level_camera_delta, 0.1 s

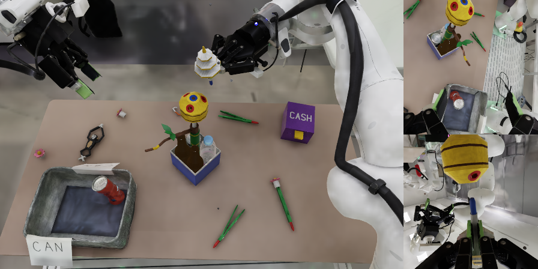R 22 502 472, -74 16 -65, 66 0 -75, 10. L -233 489 412, 58 76 -29, 12 -43 -89, 88. Camera 952, 0 86 51, 100 0 0

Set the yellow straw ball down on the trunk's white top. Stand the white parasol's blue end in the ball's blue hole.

R475496487488499513490 L471511490502485511500
